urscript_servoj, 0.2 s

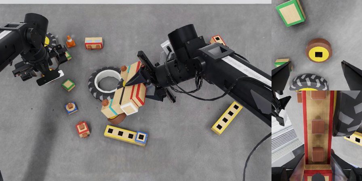R joints 28 105 84 -38 -47 58, 323 10 179, -3 81 -58, -32 -56 -77, 31. L joints -3 120 95 -48 -8 146, 468 301 60, 28 11 -95, -52 85 -5, 77. Camera -3 2 716, 51 0 -86, 1 -100 1
servoj([0.4857, 1.8333, 1.4594, -0.6653, -0.8226, 1.0187]) # right
rq_move(164) # right
servoj([-0.0481, 2.0898, 1.6596, -0.8434, -0.1331, 2.5551]) # left
rq_move(31) # left

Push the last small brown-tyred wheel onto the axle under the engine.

servoj([0.4860, 1.8333, 1.4594, -0.6638, -0.8222, 1.0184]) # right
rq_move(255) # right
servoj([-0.0466, 2.1280, 1.6939, -0.8800, -0.1410, 2.5860]) # left
rq_move(29) # left
